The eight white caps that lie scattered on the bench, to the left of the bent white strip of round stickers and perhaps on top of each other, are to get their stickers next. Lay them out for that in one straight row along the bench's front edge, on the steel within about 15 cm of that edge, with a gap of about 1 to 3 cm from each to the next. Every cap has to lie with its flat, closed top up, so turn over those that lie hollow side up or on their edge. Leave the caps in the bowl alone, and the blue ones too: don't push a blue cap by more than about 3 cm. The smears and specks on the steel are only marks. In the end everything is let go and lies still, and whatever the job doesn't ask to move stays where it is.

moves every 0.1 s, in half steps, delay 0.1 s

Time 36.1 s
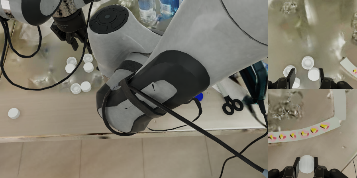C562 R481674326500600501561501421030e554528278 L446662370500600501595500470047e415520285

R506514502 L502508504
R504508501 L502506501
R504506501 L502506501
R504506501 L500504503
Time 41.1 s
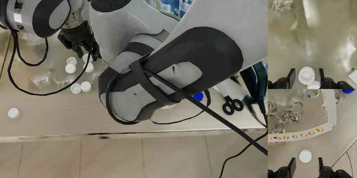C562 R485663327500600500562500422045e562522276 L446675371500600500595500470047e416525294

L499500494
L498500496
L498498496
hold
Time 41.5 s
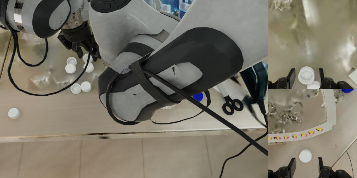C562 R484663326500600500561500421045e562522276 L446675371500600500595500470047e416525294

hold
R487490501489498512540 L500498497500500500460
R477478501479496525540 L500498497500500500460
R468466499468494536540 L500498497500500500460
R463454503465492544528 L500498497500500500470
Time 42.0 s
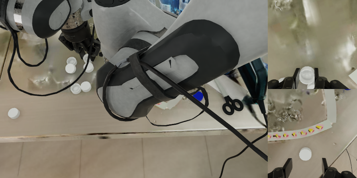C562 R483663326496600495561499421065e562522277 L446675371500600500595500470029e416525294

R463446503464490546514 L500476497501500496471
R462442497463490547500 L500454497502502491471
R458442494463490547500 L501430496506506475471
R454442491465490548500 L502408491510510460490
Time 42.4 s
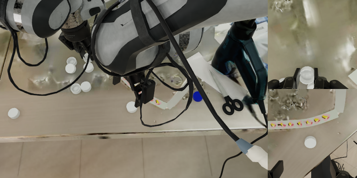C562 R479657327477595477564498423087e566522281 L447674372502600501595499470029e416524293

R453444493472494551500 L494398478511512451490
R452446497481496553500 L486394465514514451490
R454450498494502555500 L485398449517514450490
R456452500505506558500 L492404437517516450490
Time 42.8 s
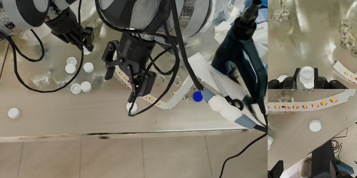C562 R474651326457583464566502425087e569522284 L448662371527596505591477466029e411519285

R462452497512510558500 L497410426515516452490
R472452497517512555500 L501410424515516449490
R480452500520514554500 L507416426516516447490
R483450503521516553500 L508420429517516446490
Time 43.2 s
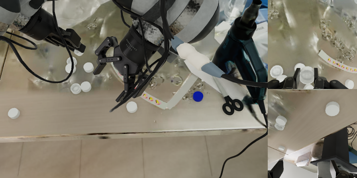C562 R467645326435569468560522423087e571521284 L446652362550586508580458458029e409514272

R484452505521516553500 L507430433519516444490
R482454507521518553500 L509436437520514443490
R481456506520516554500 L508446442523512442490
R478460509520516554500 L510452445523512442490
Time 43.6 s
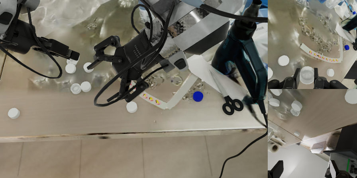C562 R463640326417551478547542422087e573520282 L446646351570571507564441451029e408513265

R476466509520518554500 L511456448524510441490
R472474514520520554500 L512458454524510441490
R468486514521520553500 L511462458523508438490
R464496516521520553500 L509464464523508438490
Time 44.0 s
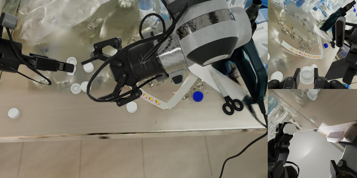C562 R458634325405528486528558424087e572521284 L446642340586550505544431443029e404513267

R463504520519520549500 L506460468523506435490
R463506523517520545500 L504456468522506437490
R475508527513518529500 L500464483520504453490
R476504537511518518500 L495464486518504459490
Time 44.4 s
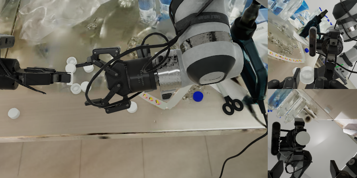C562 R453633323400506492510568427087e568526291 L448639331597524504521425437029e397516275

R476498542510520510500 L494460491518504461490
R477488545510520507500 L495454489518506461490
R482488539509518504500 L492460497518504469490
R482494531508514503500 L492470507515500476490
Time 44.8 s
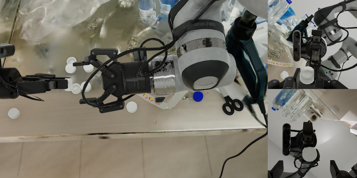C562 R450633325400500496503570428087e565529294 L448636326600509501507425434029e392519281

R481502526507514500500 L492476514515498483490
R481504523507512500500 L493478517512498487490
R480510517506510499500 L493476517513498489490
R481514513501508498500 L493476517513498489490
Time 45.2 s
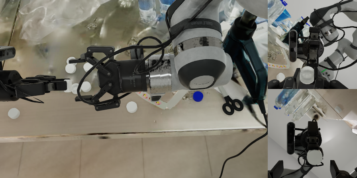C562 R448632326400499496502571429087e565529294 L448636325600505500503426433029e390521284

R480516510500506497500 L493476517513496489490
R482516511500506497500 L493476517513496489490
R485514514501506496500 L493476517513496489490
R488512516501508496500 L493476517513496489490
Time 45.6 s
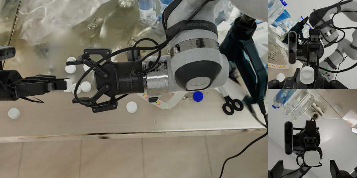C562 R447632325400499495502570429087e564530295 L448636326600504500503426433029e390521284

R491510516502508497500 L493476517513496489490
R493508517501508498500 L492482514509496492490
R494508515501508498500 L496490512506498495490
R493508517501508498500 L500496507
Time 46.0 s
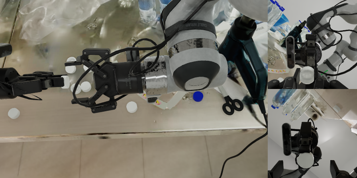C562 R446633325400499495503570429087e564530295 L447633327600501501502428430029e389521284

R493508517501508498500 L502498504
R494508515501508498500 L503500502
R494508515501508498500 L503500502
R494508515501508498500 L503500502
R495508516501508498500 L503500502
R494508518501508498500 L504498501
R494508518501508498500 L504498501
R495506516501508498500 L504498501
R495506516501508498500 L504500501
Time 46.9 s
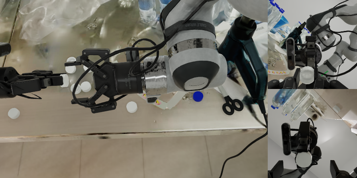C562 R446633325400499495503570429087e564530295 L447633327600500502501429429029e389521285

R495506516501508498500 L504500501
R495506516501508498500
R495506516501508498500
R495506516501508498500
R498504513501506498500
R500502510
R501500508
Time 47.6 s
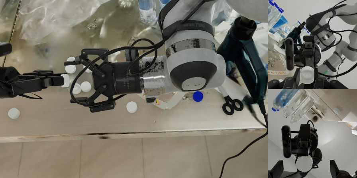C562 R445634326400501497502570428087e563530295 L447633327600500501501429429029e389521285

R502500507
R502500507
R502500504
R502500504
R502500504
R502500504502502501460
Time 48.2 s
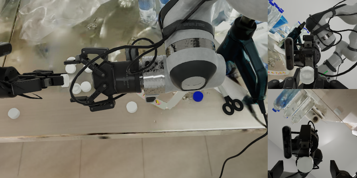C562 R445634327400501498502570428087e564530296 L447633327600500501501429429029e389521285

R502500504502502501460
R502500501502502501460
R502500501502500501460
R502500501502500501460
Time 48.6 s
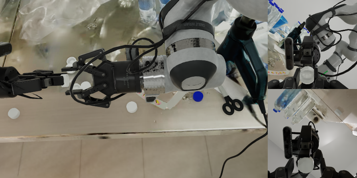C562 R445634327400501498502570429050e564530296 L447633327600500501501429429029e389521285

R502500501502500501460
R501500498502500501468
R502500497502500501470
R502500497502500501470
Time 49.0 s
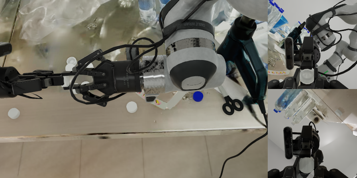C562 R445634327400500499501570429029e564530296 L447633327600500501501429429029e389521285

R502500497502500501470
hold
hold
hold
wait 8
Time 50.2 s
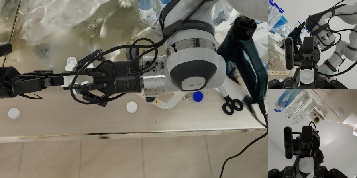C562 R445634327400500499501571429029e564530296 L447633327600500501501430429029e389521285

hold
L499498502498500499537
L499500502498500499537
R518500499499498494490 L479500502498500506537
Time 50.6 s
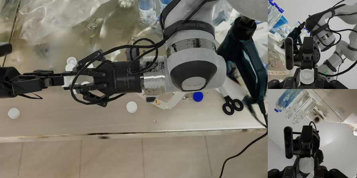C562 R446634327400500499501571429029e564530296 L447633328600500501501430429033e389521285

R534500500497498490490 L458500499499502512528
R545500503493494475490 L442508507491508526516
R551498505490492460490 L433516513483516537500
R549494504485488449490 L448528527481522550500
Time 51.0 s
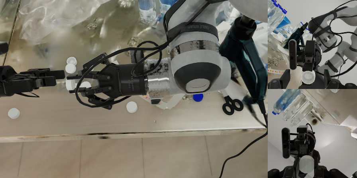C562 R449637326400505499505570428029e565529295 L444634329600503502504428431065e388521284

R546486504485488447490 L466534540483528557500
R543488502484488444490 L486538547489530562500
R538498498484488444490 L500540547495532564500
R530510500484490444490 L504540545503530564500
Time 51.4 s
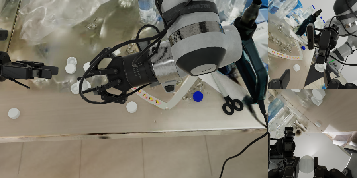C562 R455640326405530491527561425029e569523288 L439639337597525492515424437065e392520283

R522518504486492445490 L499538542507528565500
R517524510486492445490 L493534540513524564500
R514526515487494443490 L489528539515522563500
R510526520489494445490 L486524537519520561500
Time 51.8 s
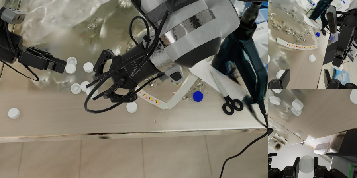C562 R461645324418554481547544424029e571521284 L442646344584551483528431433065e398518282

R508526523490496446490 L487520535521520563500
R505528526497502446490 L485516534524518562500
R505532531507508446490 L487514535524516562500
R504534535515512446490 L487512535525514561500
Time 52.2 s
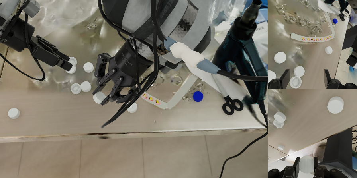C562 R464650322438573473561524425029e569522283 L442652350566573482539447425065e403517279

R501530533521512448490 L486510532528514560500
R500526534522514449490 L485510531528514560500
R498522536525514452490 L485508531528512560500
R497520538525514452490 L487506535526512559500
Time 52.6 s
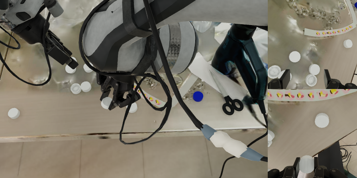C562 R468657322461590479566511425029e565523281 L442656355542590488546467418065e408516276

R496520539527514453490 L489506539525512558500
R492520538527514453490 L493510547523512557500
R491520536527514453490 L497514555520512557500
R488526541524514463490 L502512548516510539500
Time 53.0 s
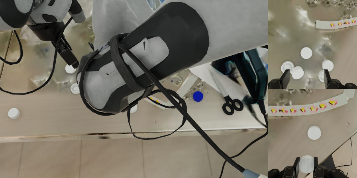C562 R472663322486599490565502424029e559525278 L440659359513599494549489413065e411516276

R485528544523512472490 L505508544511506523500
R484522545519510484490 L500504537508506509500
R482518544516508492490 L492500534506504505500
R479510539511506498490 L492496531506504505500
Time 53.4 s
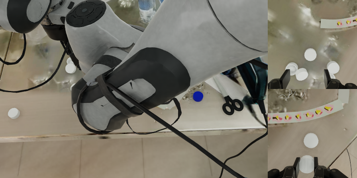C562 R473670322501600496563497423029e552529277 L442661361502600497548496412065e412517279

R476498537512506501490 L495494531506506505500
R472494534510506503490 L497494528508506506500
R470494535512506504490 L497494528506506505500
R470494535511506505490 L495496526506506505500
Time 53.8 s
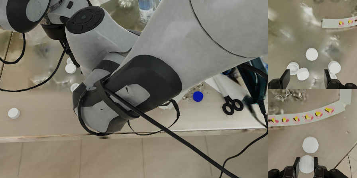C562 R474674323503600496563495422029e550531278 L441661361502600497548496413065e412517279

R468498534511506505490 L497496528506506505500
R468500531510506507490 L497496528506506505500
R466500530508504506490 L497494528506506505500
R466494530507504508490 L497494528506506505500
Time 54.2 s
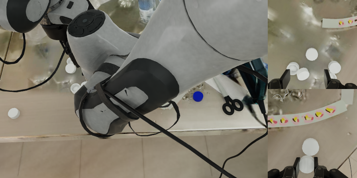C562 R475675323503600497563495422029e549532278 L441661361502600497548496413065e412517279

R466494530507504508490 L495494526506506505500
R466494530507504508490 L497494525506506505500
R466494530507504508490 L497494525506506505500
R466494530507504508490 L497494525506506505500
R466494530507504508490 L497494525506506505500
R466494530507504508490 L497494525506506505500
R466494530507504508490 L498496523506504505500
R466494530507504508490 L500498517
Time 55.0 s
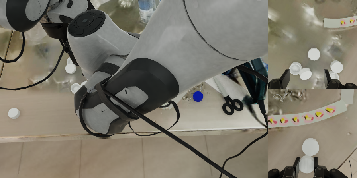C562 R475676323503600497563495422029e549532278 L441660363501600498547498412065e412517279

R466494530507504508490 L503502510
R466494530507504508490 L502502504
R466494530507504508490 L502502504
R466494530507504508490 L500500503
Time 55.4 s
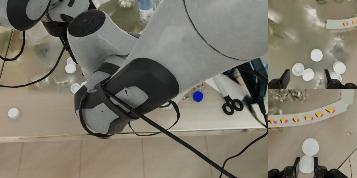C562 R475676323503600497563495422029e549532278 L441660364500600499546499411065e412517280

R466494530508504506490 L499500504
R466494530507504508490 L499500504
R466494530507504508490 L500500503
R466494530507504508490
R466494530508504506490
R466494530508504506490
R466494530508504506490
R466494530508504506490
R466494530508504506490
R466494530508504506490
R466494530508504506490
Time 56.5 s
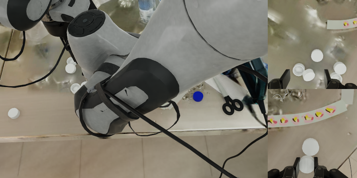C562 R475676323503600497563495422029e549532278 L441660364500600500546500411065e412517280

R466490530508504506490
R466486530508504506490
R466486530508504506490
R466486530508504506490
R466488530508504506490
R466490530508504506490
R466490530508504506490
R466490530508504506490
R466490530508504506490
R466490530508504506490
R466490530508504506490
R466490530508504506490
R466490530508504506490
R466490530508504506490
R461492533508504506490
R457492538508504506490
R454492543508504506490
R450494545508504506490
R451494546508504506490
R455494544508504506490
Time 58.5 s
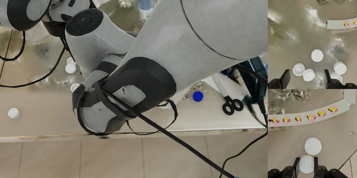C562 R473675324503600497563495422029e548532278 L441660365500600500546500411065e412517280

R458494541508504509490
R459494539508504509490
R460496538508504509490
R460494538508504509490
